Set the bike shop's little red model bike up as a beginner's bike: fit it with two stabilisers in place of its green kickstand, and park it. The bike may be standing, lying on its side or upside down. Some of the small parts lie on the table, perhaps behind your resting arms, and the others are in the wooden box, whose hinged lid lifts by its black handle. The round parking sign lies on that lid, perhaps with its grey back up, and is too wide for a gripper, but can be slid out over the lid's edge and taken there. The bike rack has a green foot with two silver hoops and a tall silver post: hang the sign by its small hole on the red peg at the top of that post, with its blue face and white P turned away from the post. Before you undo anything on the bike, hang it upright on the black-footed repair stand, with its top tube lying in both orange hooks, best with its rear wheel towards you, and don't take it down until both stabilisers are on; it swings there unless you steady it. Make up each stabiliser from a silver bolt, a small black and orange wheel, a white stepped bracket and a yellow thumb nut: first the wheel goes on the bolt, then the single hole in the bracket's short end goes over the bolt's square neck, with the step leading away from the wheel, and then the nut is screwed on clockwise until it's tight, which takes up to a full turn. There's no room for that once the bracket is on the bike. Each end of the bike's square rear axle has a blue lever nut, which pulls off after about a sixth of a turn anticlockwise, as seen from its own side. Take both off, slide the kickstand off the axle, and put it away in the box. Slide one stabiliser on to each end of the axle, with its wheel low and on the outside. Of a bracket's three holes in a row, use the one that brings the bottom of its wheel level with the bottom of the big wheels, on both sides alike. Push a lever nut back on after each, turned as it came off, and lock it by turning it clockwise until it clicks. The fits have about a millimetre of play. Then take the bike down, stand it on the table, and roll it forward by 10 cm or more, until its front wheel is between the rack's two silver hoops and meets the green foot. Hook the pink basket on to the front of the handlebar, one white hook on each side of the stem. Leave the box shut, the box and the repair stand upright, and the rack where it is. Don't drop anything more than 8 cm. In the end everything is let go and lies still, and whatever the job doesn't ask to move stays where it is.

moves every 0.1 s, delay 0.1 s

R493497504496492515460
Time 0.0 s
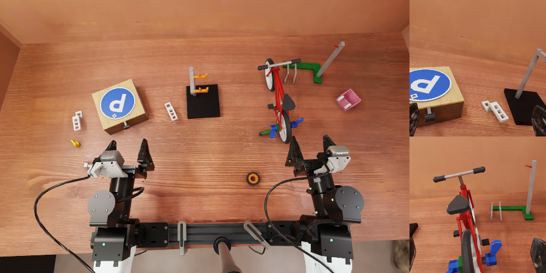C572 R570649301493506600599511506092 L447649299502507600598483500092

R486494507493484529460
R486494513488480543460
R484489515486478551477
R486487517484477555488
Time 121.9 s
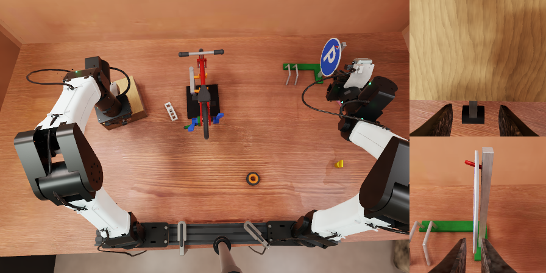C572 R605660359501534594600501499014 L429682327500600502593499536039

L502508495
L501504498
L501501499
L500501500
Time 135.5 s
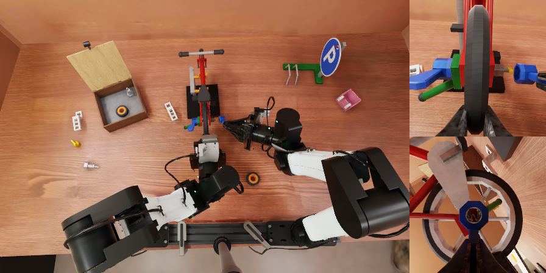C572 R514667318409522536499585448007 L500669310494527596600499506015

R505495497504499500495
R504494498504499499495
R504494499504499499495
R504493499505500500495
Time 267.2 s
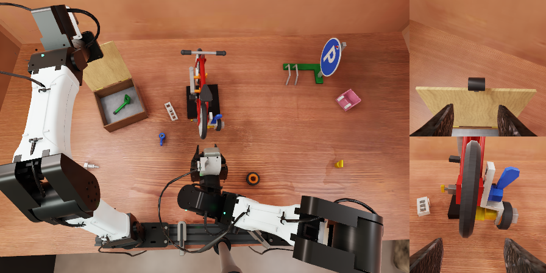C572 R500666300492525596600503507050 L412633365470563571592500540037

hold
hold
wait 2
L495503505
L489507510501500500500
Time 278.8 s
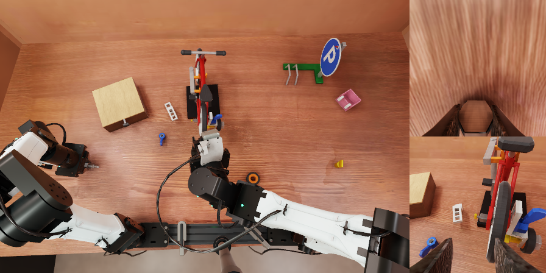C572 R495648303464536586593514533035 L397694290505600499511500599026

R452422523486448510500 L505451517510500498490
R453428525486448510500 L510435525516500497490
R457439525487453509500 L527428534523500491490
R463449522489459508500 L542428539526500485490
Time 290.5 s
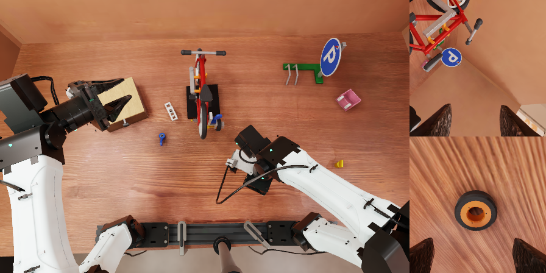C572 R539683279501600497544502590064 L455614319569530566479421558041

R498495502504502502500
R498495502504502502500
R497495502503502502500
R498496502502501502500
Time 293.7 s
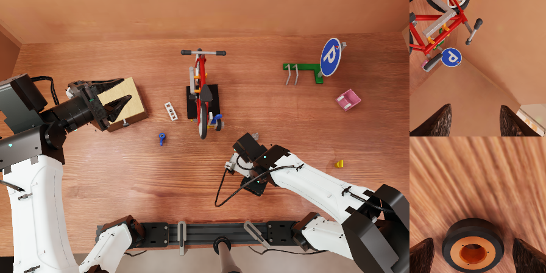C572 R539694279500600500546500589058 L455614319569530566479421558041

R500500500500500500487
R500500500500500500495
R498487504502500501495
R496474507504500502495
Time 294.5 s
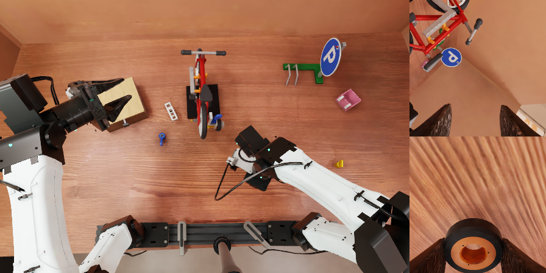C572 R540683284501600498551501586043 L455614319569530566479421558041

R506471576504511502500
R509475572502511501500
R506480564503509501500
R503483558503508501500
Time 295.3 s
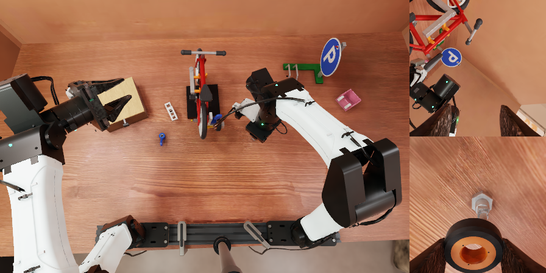C572 R542679314500600498567502574043 L455614319569530566479421558041

R502498509
R502497509
R502497509
R502497509
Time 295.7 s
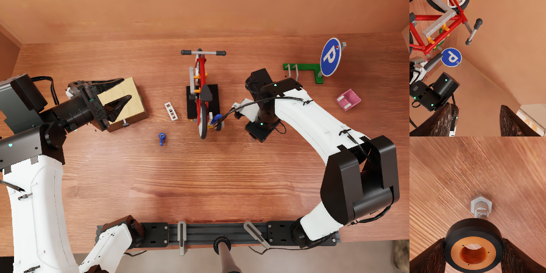C572 R543679314500600498567502574043 L455614319569530566479421558041

R501497508
R499497507
R498496506
R499497504
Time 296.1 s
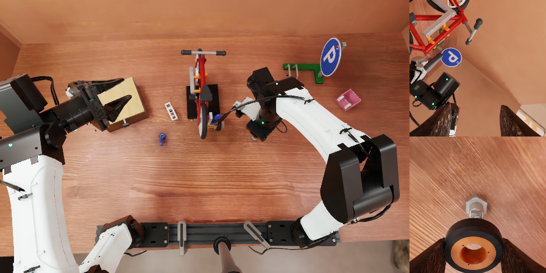C572 R543679316500600499567501574043 L455614319569530566479421558041

R500498502
hold
hold
hold
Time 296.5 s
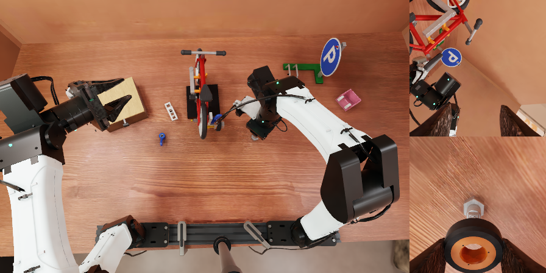C572 R543679316500600499567501574043 L455614319569530566479421558041

hold
R497503500
R496506499
R496509498
R498512495
R499511493
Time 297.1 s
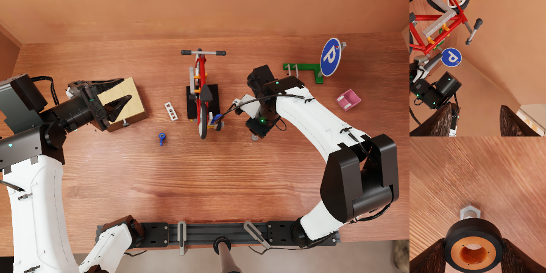C572 R542679318498600503567499574043 L455614319569530566479421558041

R500510490497501498500
R501510489496501498500
R501510489496500498500
R501509489496500498500
R501509489497500498500
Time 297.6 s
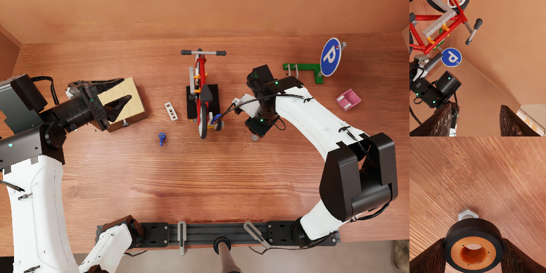C572 R542680319498600503567499574043 L455614319569530566479421558041

R501508490497500498500
R501506493
R501502497
R501502498
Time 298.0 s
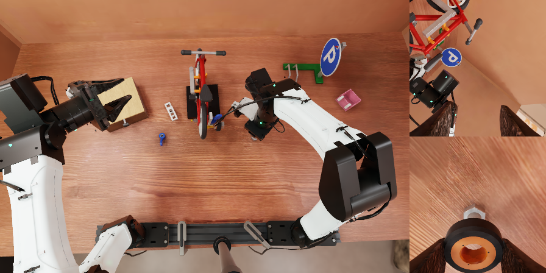C572 R542681317499600500567500575043 L455614319569530566479421558041

hold
hold
R501502500
R502505500500501500500
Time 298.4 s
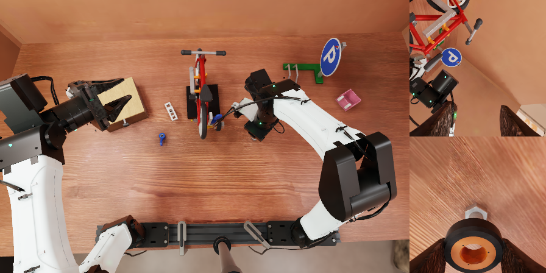C572 R542682316499600500567501574043 L455614319569530566479421558041

R502508501
R502510501
R502511501
R502511500
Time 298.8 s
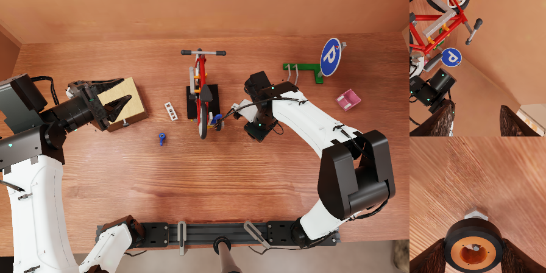C572 R542685316500600500567500574043 L455614319569530566479421558041

R502511500
R502511500
R501511501
R501512501
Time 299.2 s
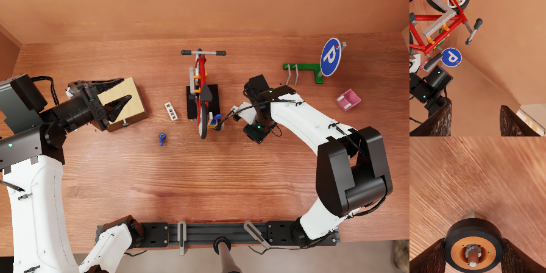C572 R542689316500600500567500574043 L455614319569530566479421558041

R502508501
R502503500
hold
R501499502
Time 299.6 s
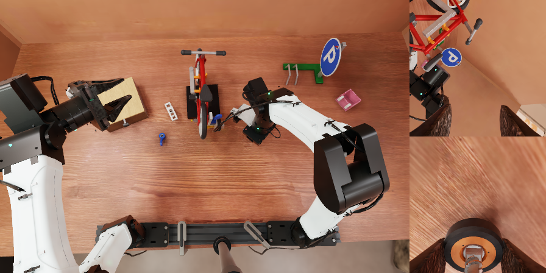C572 R542691316500600499567501574043 L455614319569530566479421558041

R501499502
R501499502
R501499502
hold
R500499501500500500518
R500499501500500500518
R500499501500500500511
hold
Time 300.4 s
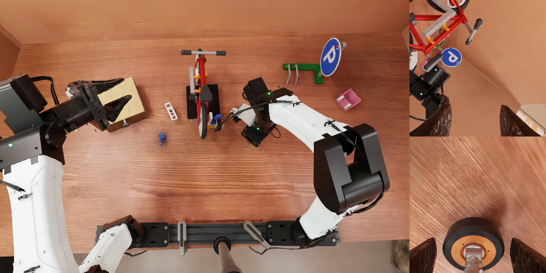C572 R542691316500600499567501574060 L455614319569530566479421558041

R499481505502500501500
R497462508504500502500
R498459507503500501500
R498461506504500501500
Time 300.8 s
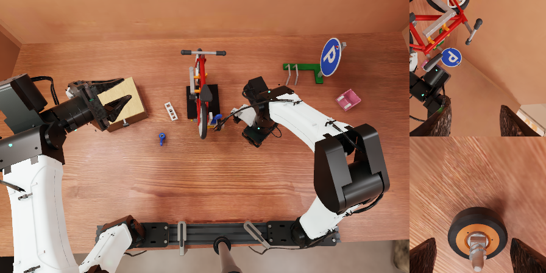C572 R543687315501600496567502574060 L455614319569530566479421558041

R499472505504500501500
R498480506504500502500
R497483508505500502500
R497483508505500502500
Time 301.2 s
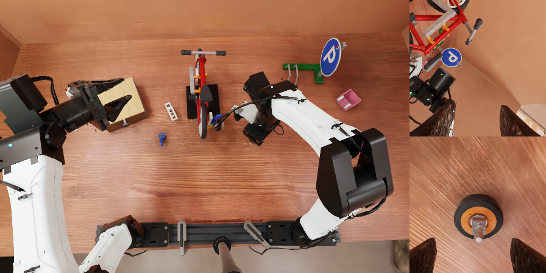C572 R543684314501600495567503574060 L455614319569530566479421558041

R498483508505500502500
R498483508505500502500
R498485507505500502500
R499491504
R500497501
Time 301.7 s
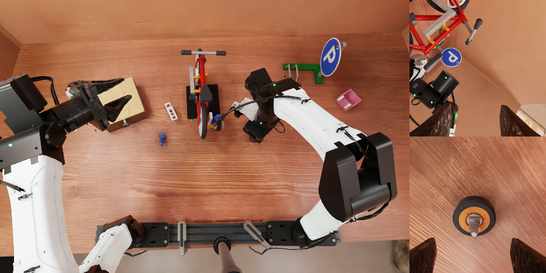C572 R542680316500600500567500574060 L455614319569530566479421558041

hold
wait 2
L501522507500504515500
L503543514499508530500
L506562520497514543500
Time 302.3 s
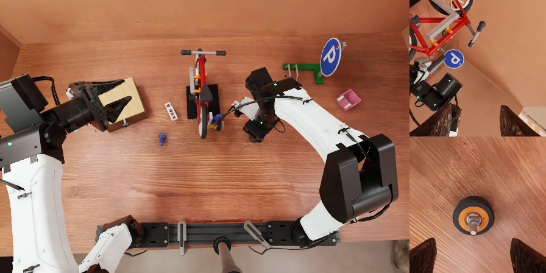C572 R542680316500600500567500574060 L456617319568535564483422560041

L507569521496518550500
L506570520496520553500
L504569520496521554500
L503568521496520554500
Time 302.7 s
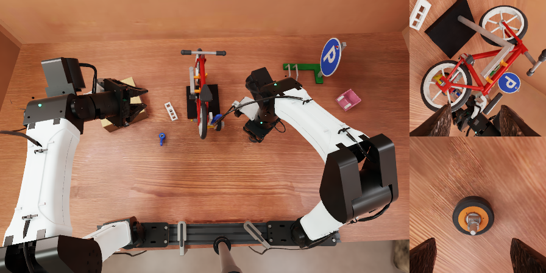C572 R542680316500600500567500574060 L461641326554572544535433566041

L502567522496520554500
L502567520495519553500
L503566521494519553500
L503558518495518547500
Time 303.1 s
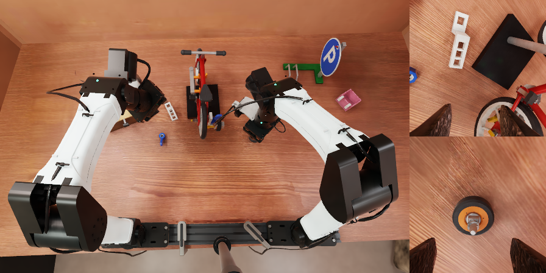C572 R542680316500600500567500574060 L467663331521594528575466556041

L503551516496516541500
L499531514499511529500
L498516514501507520500
L496504512502504512500
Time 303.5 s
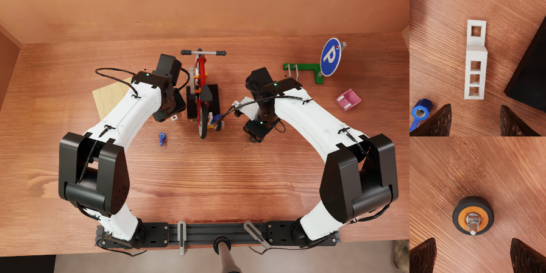C572 R542680316500600500567500574060 L470677333496598521588494546041

L497500508502503508500
L499501504501502506500
L500503502500502505500
L501503502500502504500
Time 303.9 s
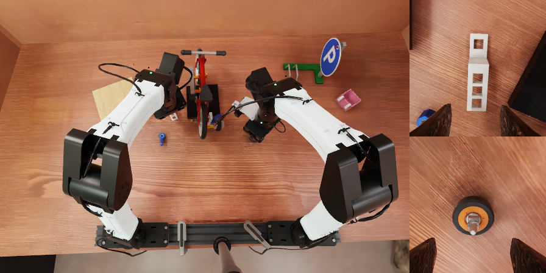C572 R542680316500600500567500574060 L468677336491597523589498545041

L502503502500502503500
L502503501500502503500
hold
hold
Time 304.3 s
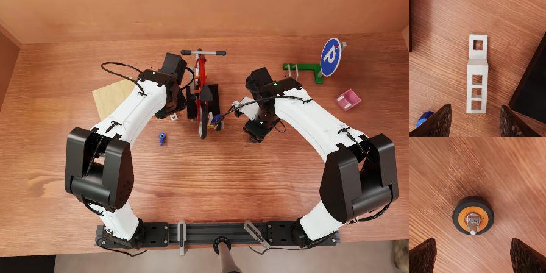C572 R542680316500600500567500574060 L469677336489597523590500543041

hold
hold
hold
L494511498498499500500
L487523496496498500500
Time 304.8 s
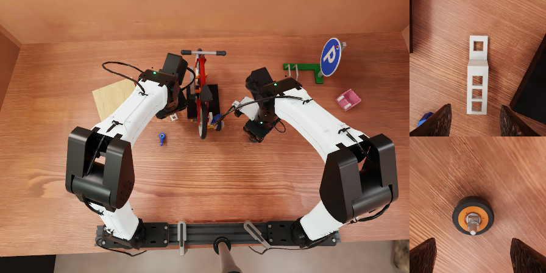C572 R542680316500600500567500574060 L469677336488596523590501543041

L489528498497498500500
L491531497496499500500
L492528496496499500500
L493524495496499500500
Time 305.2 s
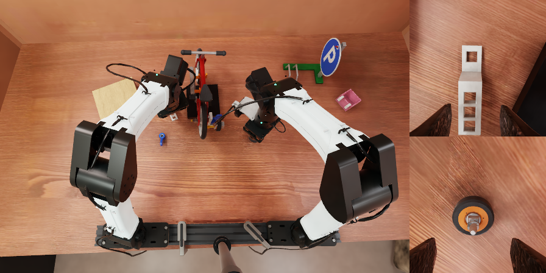C572 R542680316500600500567500574060 L469683340489596525590499543041

L493521495497499500500
L493520495497499500500
L492518492496499500500
L491515489495499500500
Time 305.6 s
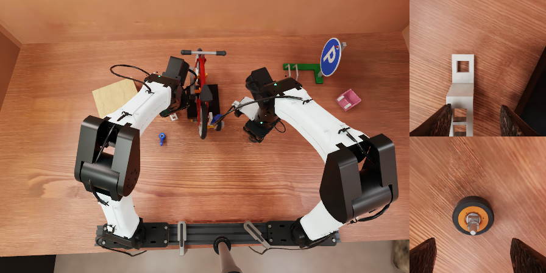C572 R542680316500600500567500574060 L470686342489596527591499542041

L491513489495499500500
L491513489495498500500
L491513489496498500500
L491512489496498500500
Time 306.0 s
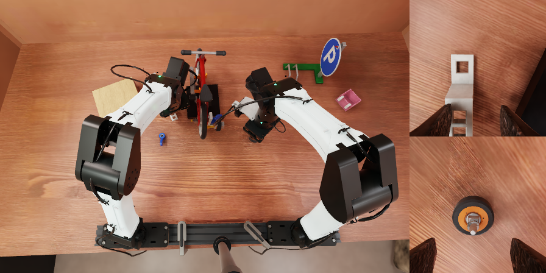C572 R542680316500600500567500574060 L470687342489596527591499542041

L492511490496498500500
L496506494
L500501497
L501500498
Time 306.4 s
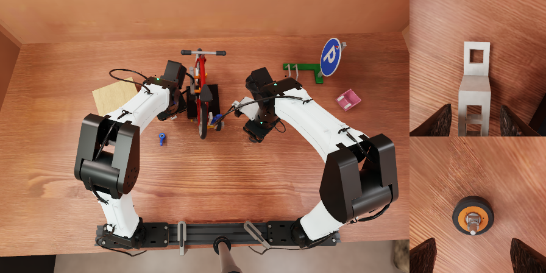C572 R542680316500600500567500574060 L467690339488596523590501543041

L502499499
hold
hold
hold
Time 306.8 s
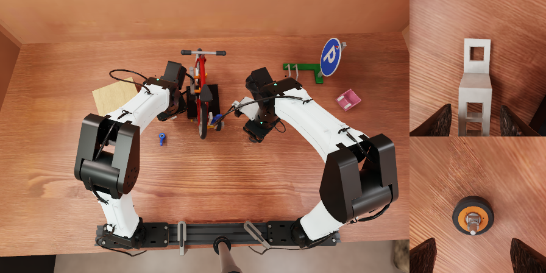C572 R542680316500600500567500574060 L467690339488597523590501543041

hold
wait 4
R513496495502509502500 L500499500500500500475
R525492491505518505500 L500499500500500500475
R543480489511529508500 L500499500500500500487
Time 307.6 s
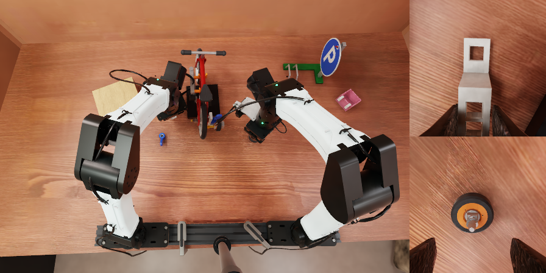C572 R547680314500600500572500569060 L467690339488597523590501543022

R549468493517534510500 L500499500500500500494
R554465492518535509500 L503479504503501498494
R555469491516533508500 L506458508505501496494
R557471492515531507500 L511449489503504496504
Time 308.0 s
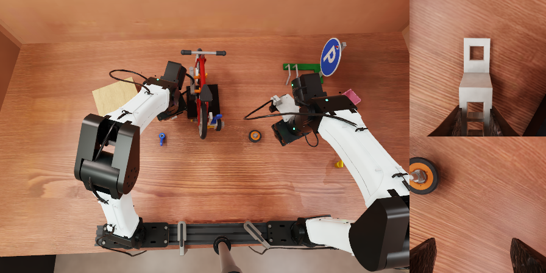C572 R567669312496598521593495537060 L467689337488597519590502543022

R559469495516529506500 L517445475504507495500
R553473495514526504500 L518450453503510495500
R547479492511522503500 L519464431499512495500
R533488492507516503500 L517475420496513495500
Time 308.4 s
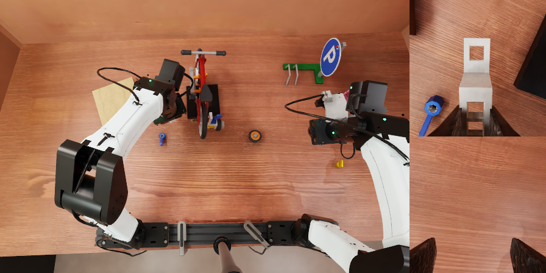C572 R588659309504593536600494505060 L470673323494598521593498537022

R524492493505512502500 L516477420496512495500
R509496497504506502500 L521477421496515494500
R501498500503502502500 L526476423496517493500
R497499501502501502500 L547479438496529492500
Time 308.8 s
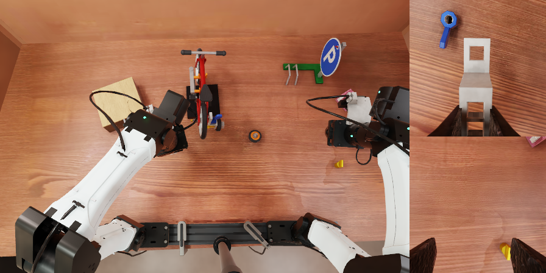C572 R594657307507592538600494495060 L475666298500599516597496524022

R497500501502500502500 L566481453496540491500
R497500501502500502500 L582490476496547492500
R497500501502500502500 L591492495498551492500
R498500501 L593497512501550493500
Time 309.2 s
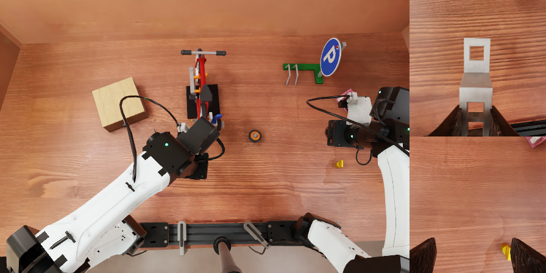C572 R594657307507592539600495495060 L498663283512599506597490479022

L592499521504548493500
L582501539511540496500
L574502553517532499500
L557505562520522500500
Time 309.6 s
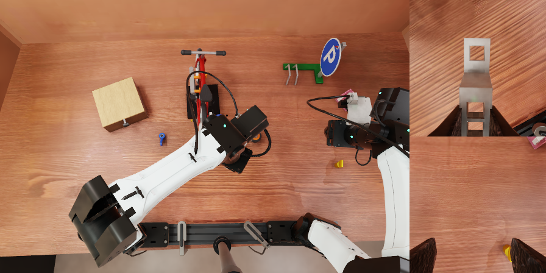C572 R593657307506591540600496495060 L524665293518598504580488442022

L544507565521514500500
L524516547515508502500
L512525529509505503500
L503518517505503503500
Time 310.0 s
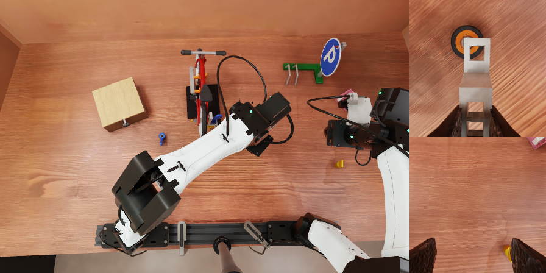C572 R593657308506591540600496495060 L535672306519597516573497432022

L500510512504502502500
L498505509503501502500
L498505508502501502500
L498505507
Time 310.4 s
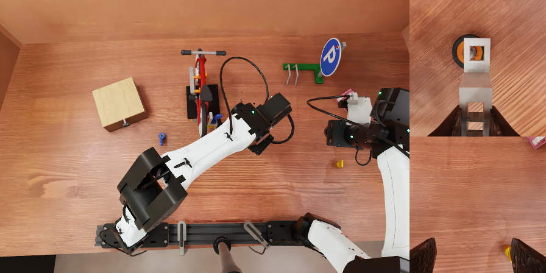C572 R593657308506591540600496495060 L536673308519597517572498431022

L498505507
L499505506
L500502505
L501500503
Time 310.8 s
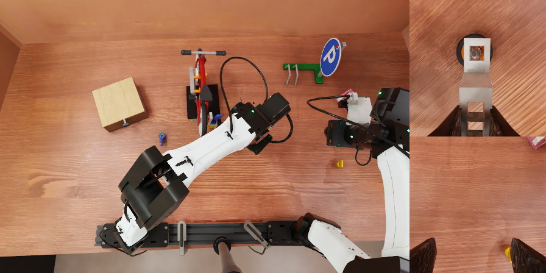C572 R593657308506591540600496494060 L535674309517597518572500431022

L502498502
L502498502
L502498501
L502498501
L502498501
L502498501
L502498501
L502498501
L502497501
L501498501
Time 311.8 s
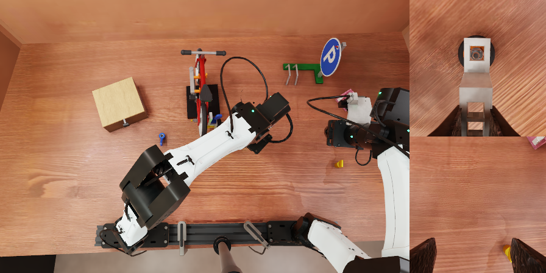C572 R593657308506591540600496494060 L535675309517597518572500430022

hold
hold
hold
L499503498
L499506497498500500500
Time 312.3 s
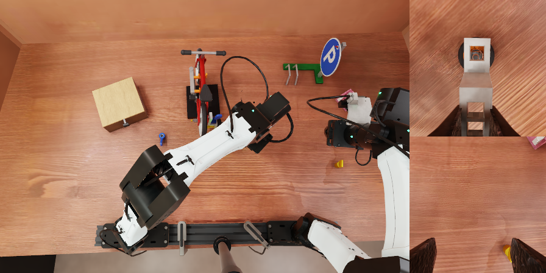C572 R593657308506591540600496494060 L536674310518597519572500430022

L496510496497500502500
L494513495497500503500
L495512495497500502500
L495509495497500502500
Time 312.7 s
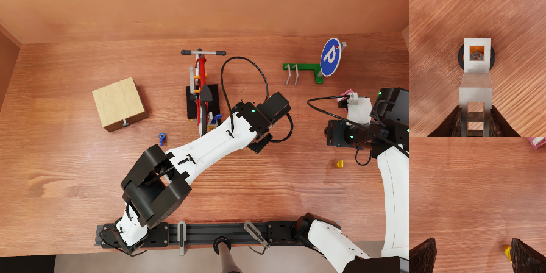C572 R593657308506591540600496494060 L536675310517597518572500431022

L495508495497500502500
L495508495497500502500
L495508495
L496507495
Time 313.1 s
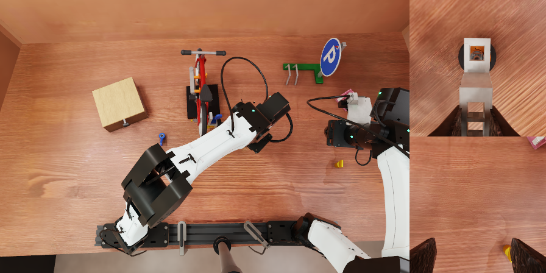C572 R593657308506591540600496494060 L535676310517597518572500431022

L496506495
L496506495
L496505495
L496505496
L497504497
L499502498
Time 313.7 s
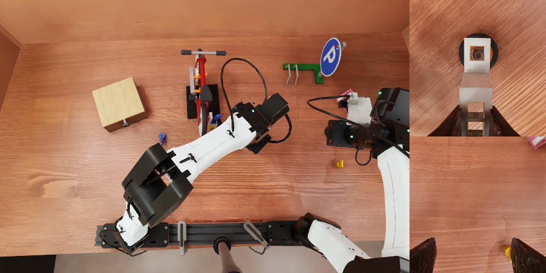C572 R593657308506591540600496494060 L535677309515597517572501431022

hold
L501501497
L502501496500501500500
L502500497
L503499498
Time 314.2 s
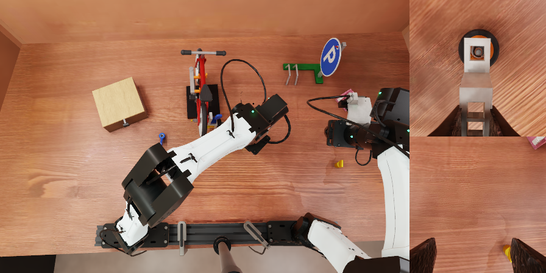C572 R593657308506591540600496494060 L534678309515598516572501431022

L503499498
L503499498
L503499498
L504498498
L503498499
L502498500
L502498500
L502498500
L502498500
L502498500
L502498500
L502498500
L502498500
L501498501
L501498501
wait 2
L500500502
L499502503
L499505503
L497508502
L496512501
